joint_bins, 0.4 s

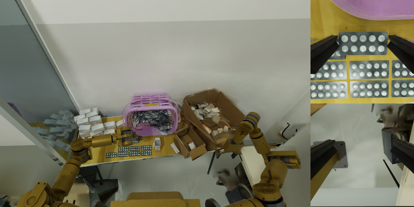R joints -55 33 89 -114 75 136 46, 358 -466 134, -2 0 -100, -1 -100 0, 91. L joints 13 79 3 -71 -61 78 -81, 558 177 23, 31 1 -95, 2 -100 0, 83. Camera -84 -6 1234, 65 0 -76, -1 -100 -1

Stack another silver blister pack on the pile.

128 128 128 128 128 128 128 255 121 84 143 77 124 122 114 220
